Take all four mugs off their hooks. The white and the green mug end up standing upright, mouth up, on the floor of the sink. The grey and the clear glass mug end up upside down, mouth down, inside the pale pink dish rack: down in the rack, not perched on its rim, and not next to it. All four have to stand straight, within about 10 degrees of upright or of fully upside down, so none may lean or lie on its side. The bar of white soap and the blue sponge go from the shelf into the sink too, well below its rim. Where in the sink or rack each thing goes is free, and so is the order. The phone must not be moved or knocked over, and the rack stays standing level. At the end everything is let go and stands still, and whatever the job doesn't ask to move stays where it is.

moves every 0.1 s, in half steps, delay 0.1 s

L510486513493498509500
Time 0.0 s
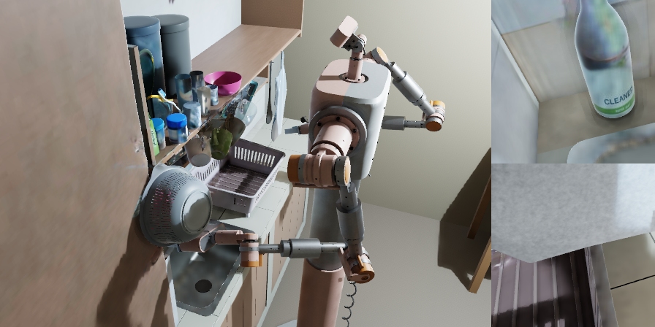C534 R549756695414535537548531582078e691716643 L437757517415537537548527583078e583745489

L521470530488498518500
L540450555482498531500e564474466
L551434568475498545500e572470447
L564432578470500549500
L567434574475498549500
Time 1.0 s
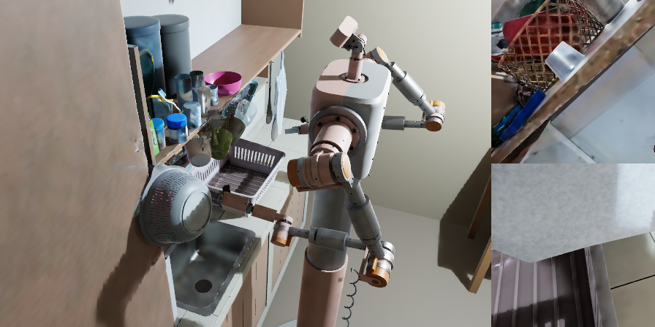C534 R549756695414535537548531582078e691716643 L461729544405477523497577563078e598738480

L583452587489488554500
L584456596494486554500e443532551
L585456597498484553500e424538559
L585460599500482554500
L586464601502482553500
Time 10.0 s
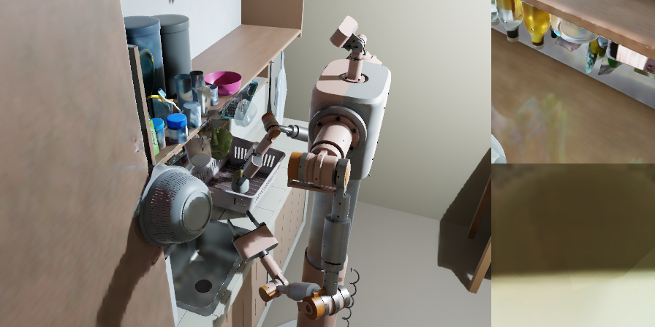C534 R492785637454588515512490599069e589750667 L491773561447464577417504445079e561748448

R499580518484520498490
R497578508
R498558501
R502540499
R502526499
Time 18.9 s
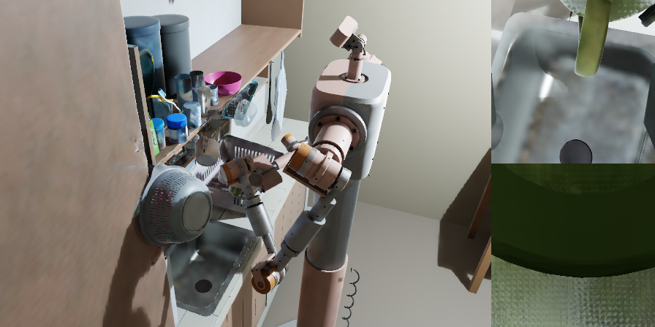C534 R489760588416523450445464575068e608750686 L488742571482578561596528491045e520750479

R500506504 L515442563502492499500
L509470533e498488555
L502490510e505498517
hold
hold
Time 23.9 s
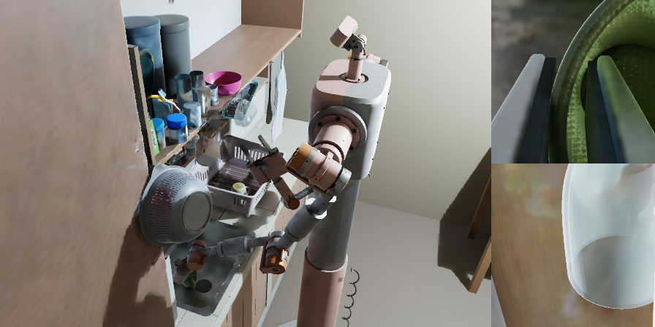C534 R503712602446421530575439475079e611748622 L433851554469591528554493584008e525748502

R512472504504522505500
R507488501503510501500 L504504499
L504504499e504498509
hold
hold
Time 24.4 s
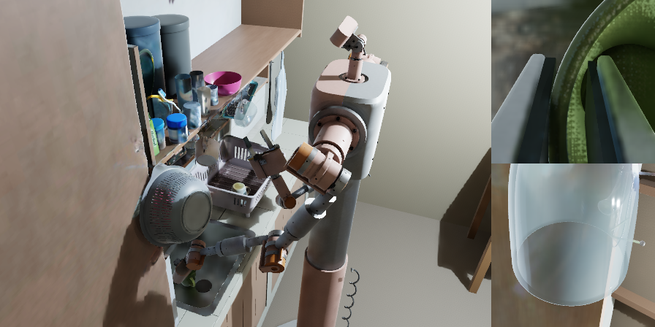C534 R505707603453419535572442462079e604749626 L432851555469591528554492584008e524748503

hold
L504502499
hold
L504502499
hold
R484472513496498501500 L502502499500502500518
R465444525494496502500 L500502500500502500518
R457432526 L499500498500500500508
R455430522
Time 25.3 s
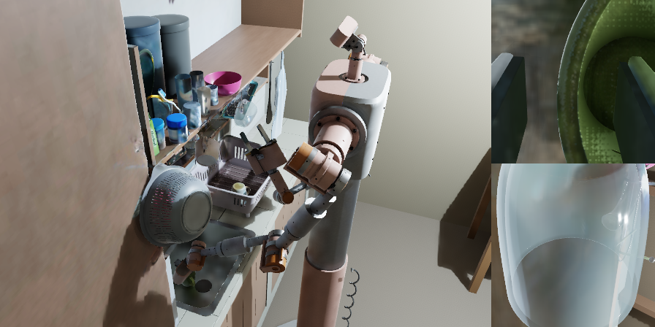C534 R501700605452420535573441465079e603749627 L433852554469591528555493583026e525748503

R465446514e467498515 L501476502
R478464509e470500516 L504456500
R487480501500498500473 L501430497504500505500
R496492500500500500473 L502412499509502507500
R502492499500500500485 L501390497512502513508
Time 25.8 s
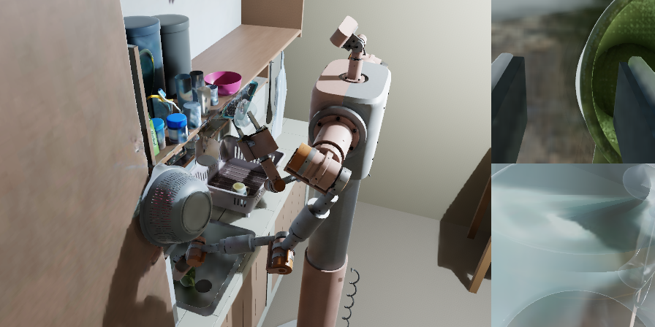C534 R494690608452420536573441466068e597748629 L432841552467590529555493584026e531749502

R504486499500500500485 L501376497513504516508
R512482497500500500485 L504372499514504518511
R519480493e505504507 L504372499514504518509
R528486489e513504506 L506370498515506520509
R534492484 L504370499515506522506e535508458
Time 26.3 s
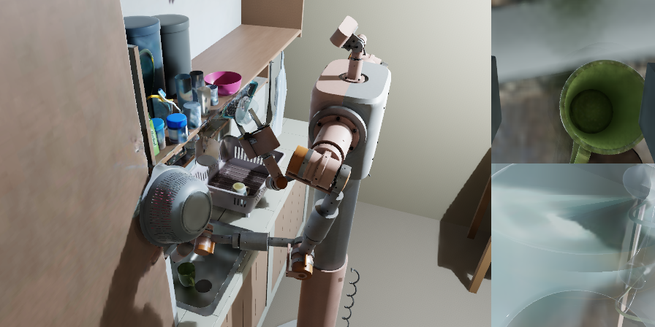C534 R496687608452420536572440465068e599749630 L433809551456580541559491581044e545751498

R541500484 L504372500514504524510e533508452
R546506481 L507372501514504529509
R523536510483496500490 L507372506515502531514
R498564538466492501490 L508370510515500533511
R481588559454492497490 L510370513515494533506
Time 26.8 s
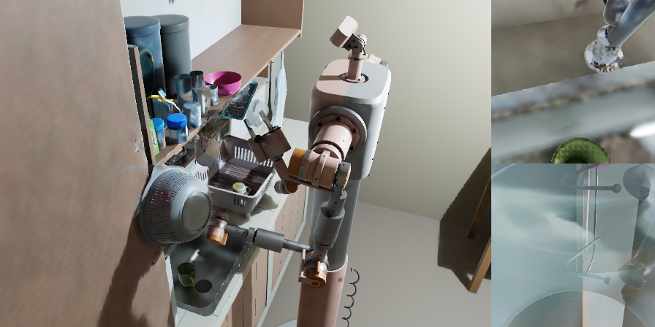C534 R505691606451423541574439473068e605749628 L434776553440561552563495578067e555752491

R478596569448490495490 L511374517515490533500e547494488
R476600574447486491490 L511372522518488534500e549492499
R475598577449484491490 L513374527518486534500
R475598581448484489490 L510378526519480531500
R475598581447484487490 L512380530518478529500
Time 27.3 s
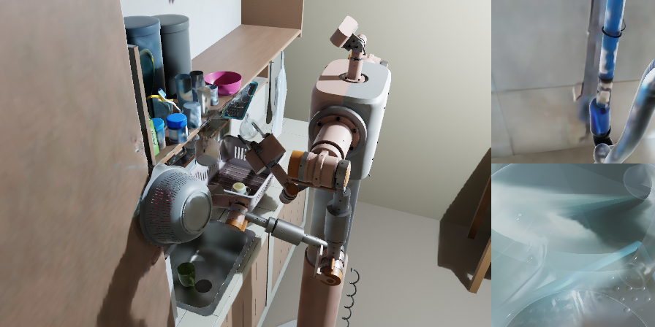C534 R498716625440453565571431515068e608749627 L436743557420532551554501584071e568750493

R475600588449484486490e538514536 L510408524515484522500e542476550
R474600590449482486490e539514549 L507434519510488515500e527482534
R471598587450480488490 L504468509503494507500
R471598589451480485490 L501490504
R471600589451482485490
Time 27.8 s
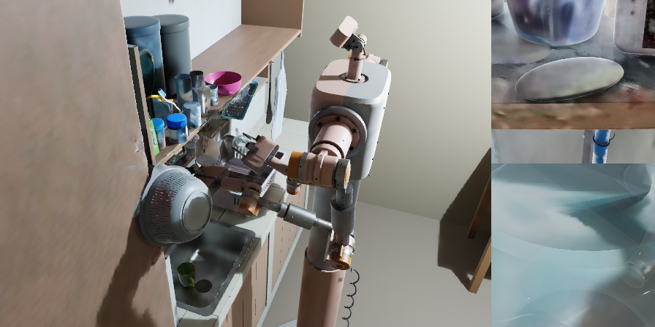C534 R490743647425494566555440558068e618752635 L438725562411514543543501590071e577745504

R472600587449484486490
R471602583447484487490
R471604583448484489490
R471608577448486489490e496506555
R471610572445490488490
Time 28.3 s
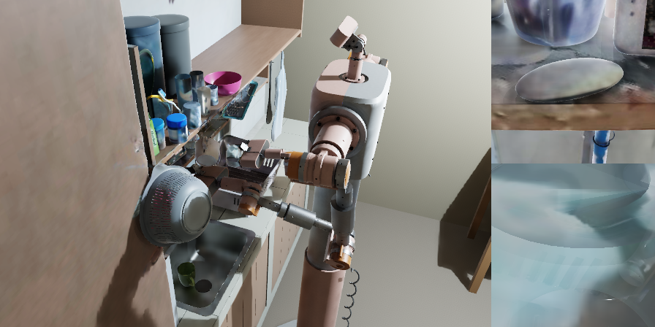C534 R482772667417532546537470588069e624753646 L438725562411514543543501590071e577745504

R471604561447492491490
R473600552449496492490
R483588533474498495490
R491574515
R497556503e492500501
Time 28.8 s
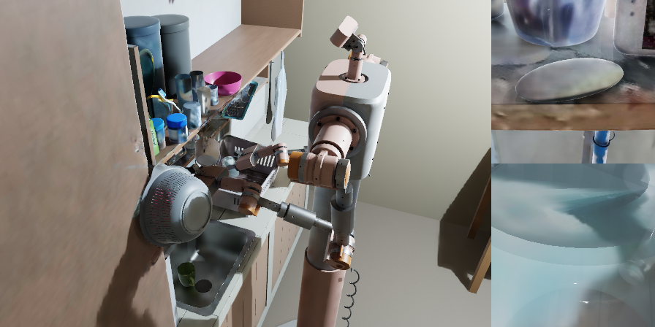C534 R476797681418551527531500595069e619754661 L438725562411514543543501590071e577745504

R500540500e493500505
R498524501
R498518501
R500508500
hold
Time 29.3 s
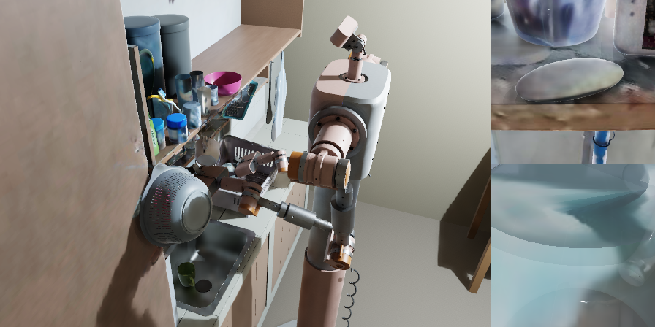C534 R475804679417550526530500595069e618754660 L438725562411514543543501590071e577745504

hold
hold
R501502502499500498514 L486506512506492509500
R501502502500500500510 L469512525509484516500
L452518530502490510500
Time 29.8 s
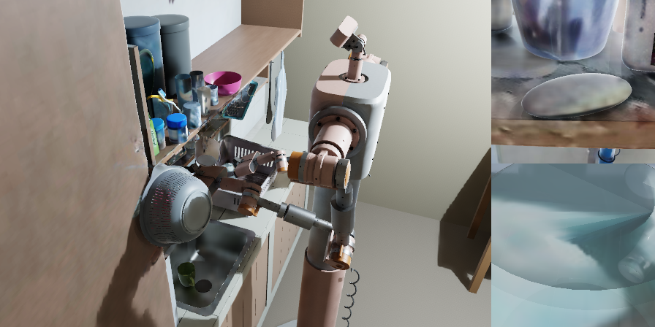C534 R475805679418551526530500595076e618754660 L436725562408509539539499592071e576745504

L438518534
R504480499 L445514524
R507462497 L457514517
R513432488 L474518510500500500495
R522412491e525496540 L487520505500500500495
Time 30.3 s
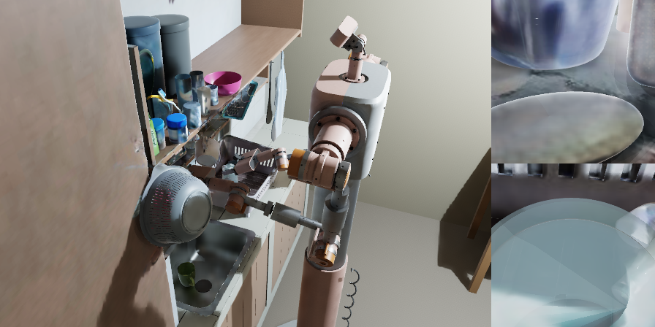C534 R476799679418550526531500595079e619754660 L424730570408507537537500593070e566747508

R514402454493504520495e535498486 L496514501500500500494
R503402421488506539495 L498508501500500500494e505496507
R501408396483498544494 L498504501500500500494e506496509
R501410400482492540494 L499504498501500497494
R500408399479484539494 L500504500499500498494
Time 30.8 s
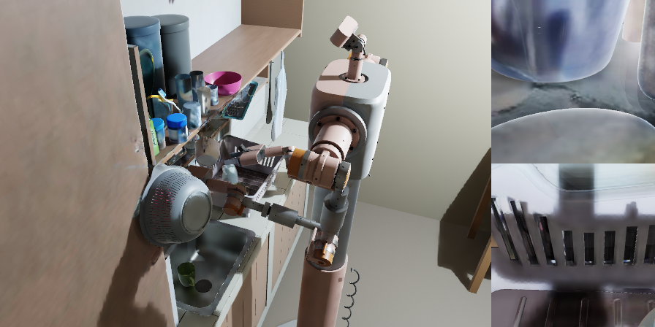C534 R478774662407531522529518594072e629753649 L422730570407505537537500593060e565747509

R500412399479478539494 L500504500500500500494
R499412397477472535494 L506488498500500500494
R499416397476470531495e507484448 L509474496499500498494
R496412394476466531494e497496488 L533472487500500500494
R494412395477464529494 L556478478501500502495
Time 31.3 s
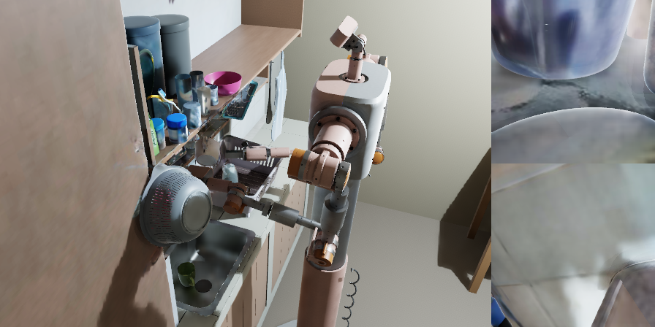C534 R477750635400500496497543590062e633749632 L424729568407507537537500593055e567746508

R495414392477458524494 L582496467500500500507
R494414390479456522495 L598506460
R494416390479456517494e449518555 L573558457476502495500
R494416390480456515495e436514550 L542602455453504491500
R493414386482456509500 L527622455446506485500e533486487
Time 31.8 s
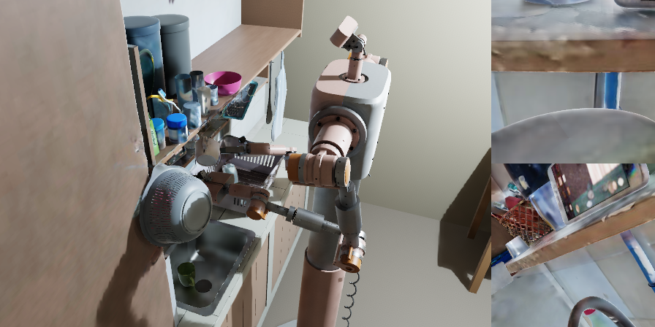C534 R476728608410477463457557569052e624753643 L443735560408513537538509592055e585743499

R493414386483454505500 L523626456447504480500e527486502
R493414386485454500500 L518630458453502476500
R492416389487456494500 L514632460451504475500
R493418391490458487500 L508630462458504472500
R492418389491458482500e346452579 L505632464463502467500e455522496
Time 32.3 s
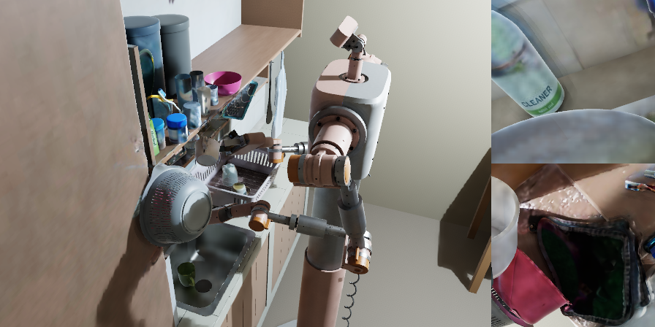C534 R474706579430469435437570534051e599752660 L448770549416547527548542577055e586742497

R496438415497468486500e373446560 L501630470471500466500e441528492
R495456439502478488500 L495630472474500467500
R498478468502490495500 L494632474483496468500
R500494489 L492634475491492467500e423526492
L494632479500490468500e419526481
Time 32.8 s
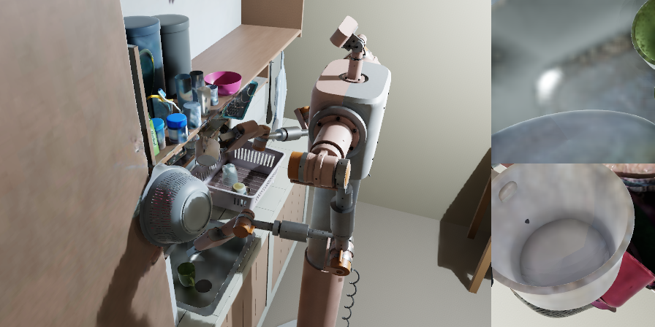C534 R473693563442474423440578519051e572741674 L449805542436575513561540568055e573747499

L488632477504488468500
L492632480516482470500
Re508508488 L493634481523478471500
Re509508485 L494628479529474475500
L493618481532472478500
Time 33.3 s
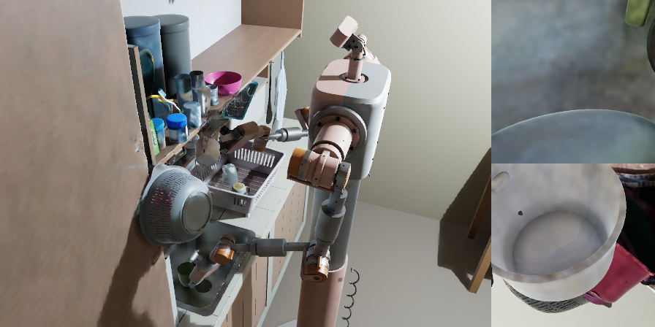C534 R473695563442475422440578520051e573742674 L450841537458589516559513580055e555751496

L494598490519482488500
L493582499505494496500e453498506
L492554501e466498512
L497536503
L496522501
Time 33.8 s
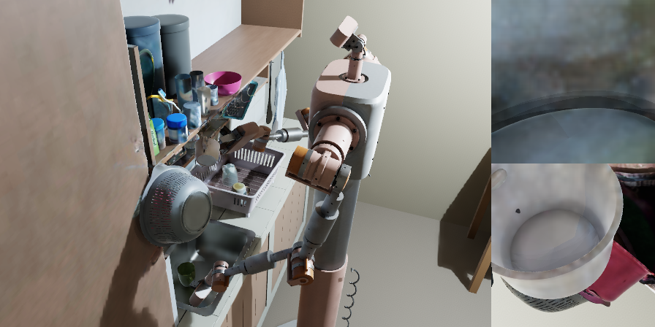C534 R473695563442475422440578520051e574742673 L449863535463590522551500586055e543752494

L494514500
Re506506489 L496508500
L500500500
L500500500
L505494502
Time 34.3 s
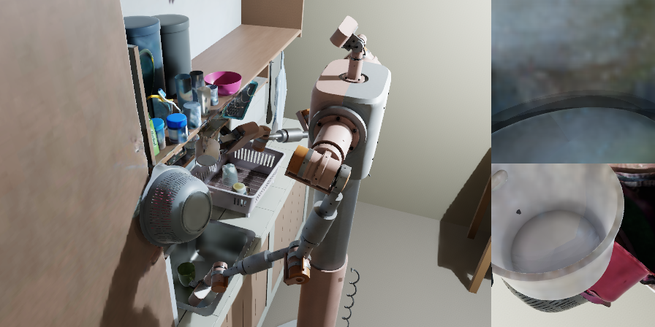C534 R473694563442475422440578520051e574743672 L447864537462590522551500586055e540752495

L500492500
L497494499
hold
hold
hold
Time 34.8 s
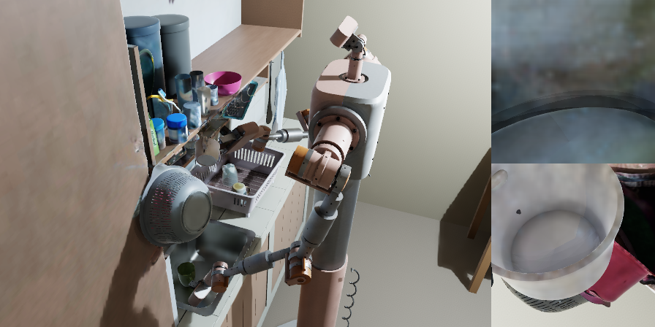C534 R473694563442475422440577520051e573742672 L447863536462590522550500586055e541752495

hold
R455490486514484497487 L498498501500500500524
R410482474526468496487 L498496501500500500524
R426484456520480501489e400432476 L498496501500500500508
R467498434506496500492 L500496500
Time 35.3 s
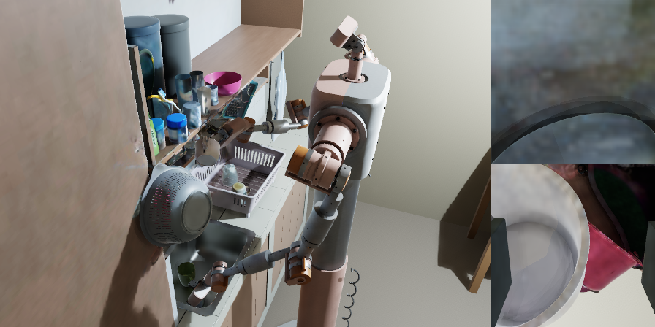C534 R462693560451484414440577520038e560733674 L447862536462590522550500586079e542752495

R492510437502498499487 L504494499
R495508455500498500489 L504490499
R497504477500500500473 L507466497
R500500494500500500476 L509442496
R500500500500500500492 L513420516501518504500
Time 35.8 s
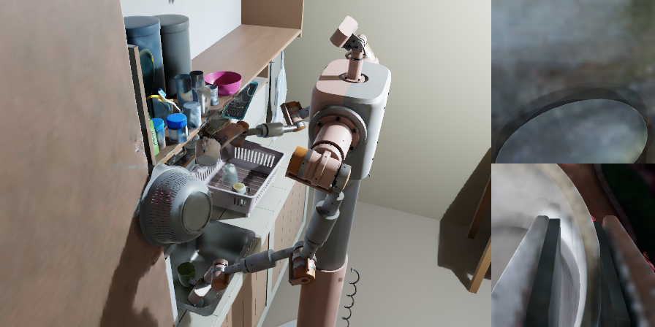C534 R461694547454486412439576520009e554730664 L448857535462590522550500586079e545752494

R500500500500500500492 L516408534500536506500
R502490499500500500492 L525402542499542507492
R504482499e496496500 L535400544499546507492
R511478496e497498503 L551406542498546505493e518506443
R517472493 L561410538495546504495e513504441
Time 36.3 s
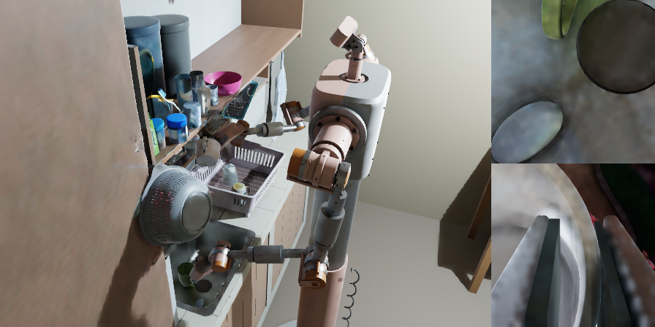C534 R461694548453487412440577521009e554730665 L455833545467588533576504565071e555753489

R526480490 L573418531491546506492
R534490488 L583428529491542504493
R543500483 L595436526488540503492
R546508481e524522495 L594440525487538505493e520498468
R535534501510502515492e542538492 L601446520485536506493e520498470
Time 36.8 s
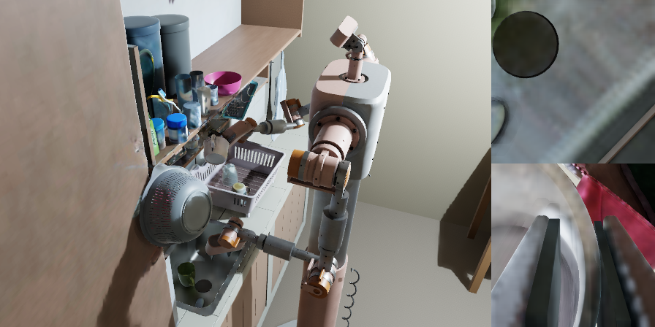C534 R469690544453487413439577521009e555730668 L476814553479591537595510530059e560753480

R520558522518506529492 L602450517483536507495
R517582536527506534492 L601446520481536507491
R514600550533508539492 L599440520480536510492
R512610558535508538492e576544512 L586426526483536516495
R511616560534508536492e578544507 L577416529483536518500
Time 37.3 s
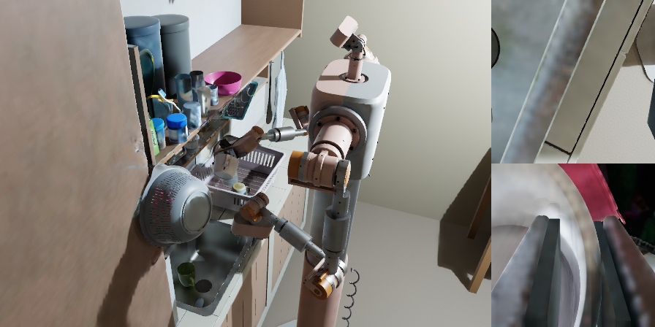C534 R475709551453493412420545539009e568739670 L501800557482595527598520496047e564752477

R509618565538508534492 L552402533485536521500e464508529
R510622567539508534492 L532394537487536522500e442512543
R514622566543508532492e567524521 L509390537490536523500
R515624565544508528492e567520521 L493388542492534523500
R520620561546508529492 L480388541496530521500
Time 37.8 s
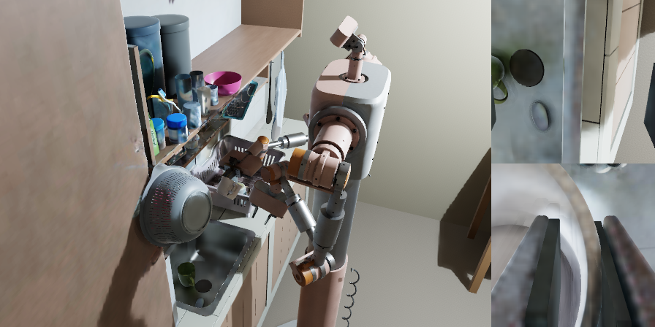C534 R477740569446508416416498554009e585747676 L511775564473594521586534461045e556753487

R523616557545508525492 L472388542497528520500e397488581
R523588540535504518492 L472410533499522518500e401486564
R519562527526502511492 L476432525500518515500
R509528511513502506492e522506495 L486464512500508506500
R503506503e514508486 L497490503e484496509
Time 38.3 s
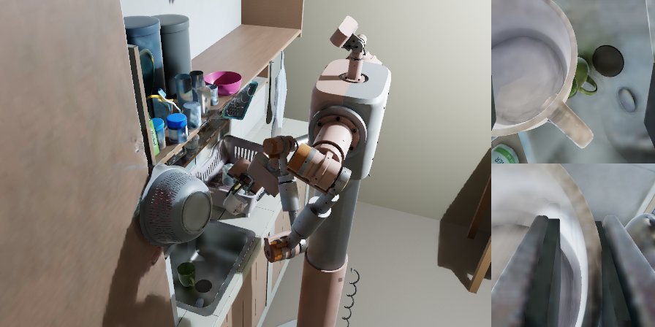C534 R482763579441524423421466551009e595748682 L506754572464590525570544444045e537751502

hold
hold
hold
hold
L488534507500500500491
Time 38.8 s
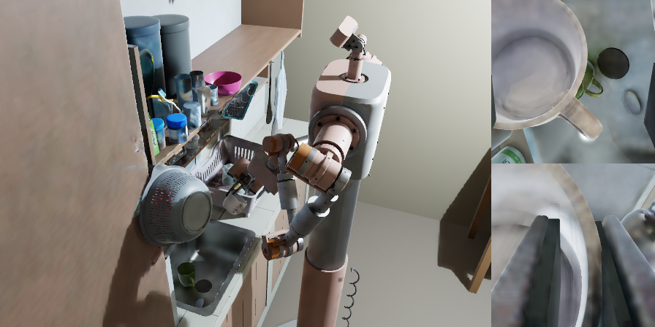C534 R482763580440525424421465551009e596749681 L506752573464590526570544444045e535751503

L477566512500500500491
L465584505497500499490
L460586501497500499492e482510438
L467566498500500500491e476504451
L478544498498500501493
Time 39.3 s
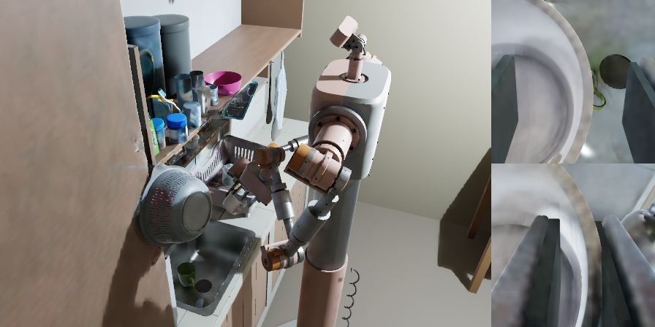C534 R482763580440524424421465551009e596749681 L498768575464590526570544444030e534753493

Re504504490 L489520500498500501473
Re504504490 L498508501500500500474
L500502500500500500492
L500500500500500500492
L500500500502500499492
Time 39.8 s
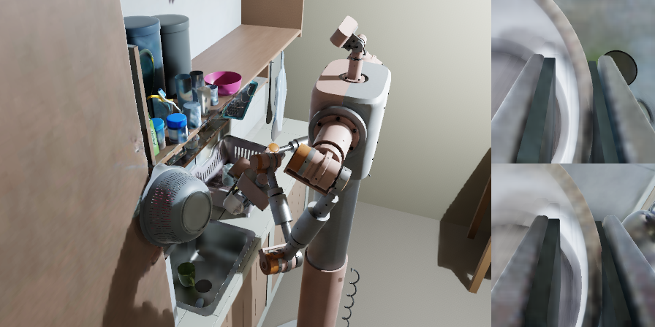C534 R482763580440524424421465551009e597750680 L496773574463590524570544443009e533753490

R500500500500500500520
R498500501500500500520
R500500500501500502509
hold
hold
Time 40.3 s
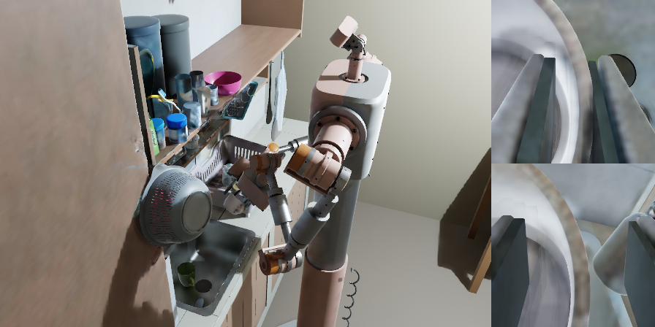C534 R482763580440524424421466551029e598750680 L496773574464590525570544443009e533753489

hold
R512492514
R526484528
R546476550 L491514489503492497492
R560474569 L483528474506484493492e505504464
R573476589502500499540 L465552451512472487492e521506433
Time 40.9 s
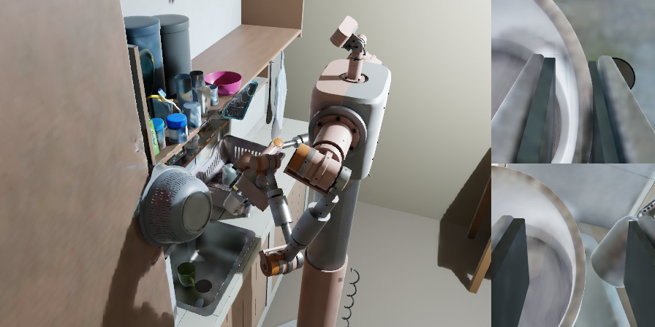C534 R488758586440523424422465551029e604749686 L495774574465590526572544447009e534753487

R579478600502500499540 L451572438517462482492
R600482583500500500530 L440582431521456483492
R623484558500500500509e632468544 L434584432521456483492
R634488528e637466524 L428586439519456484492
R639490508 L423584443520454485492
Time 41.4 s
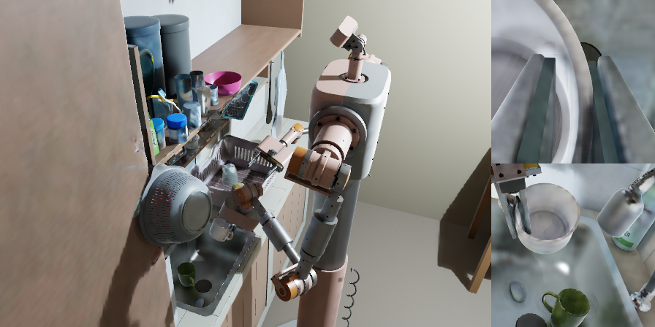C534 R513752605440523424422465552078e629742701 L481793559467590530591538484009e542754470

R608492502 L419584449521452487492
R575496500 L417584456521454487492
R537498500 L417586460520454490492
R509498501 L412586464520452492492e509502529
L415586465520452492492e504504537
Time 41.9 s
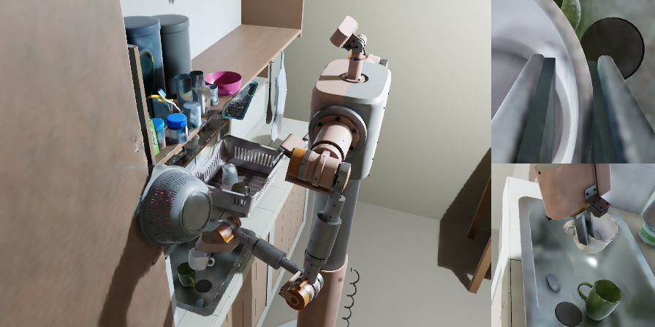C534 R534751606440524423421466551078e650735705 L459814548462587533591528531009e546753466

L419586470521452494492
Re507504491 L422586473521452494492
Re508504488 L420588474521452494492
L426582478520456496492e476498568
L433574479518458497492e473496571
